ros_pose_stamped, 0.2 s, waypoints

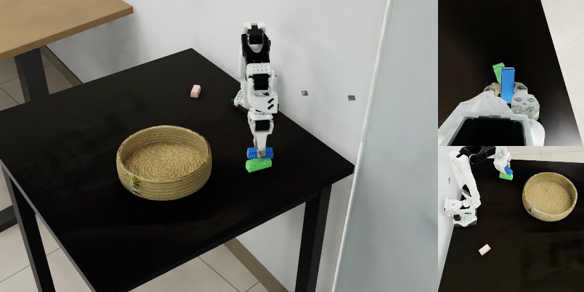R 153 184 49, 14 17 -98, 56 80 22, 19. Camera 909 871 854, -53 -58 -61, -74 68 0
pose: {position: {x: 0.1534, y: 0.1843, z: 0.0490}, orientation: {x: 0.300, y: 0.948, z: 0.103, w: 0.041}}
gripper: {position: 0.0188}

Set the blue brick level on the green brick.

pose: {position: {x: 0.1542, y: 0.1808, z: 0.0395}, orientation: {x: 0.299, y: 0.948, z: 0.100, w: 0.040}}
gripper: {position: 0.0000}
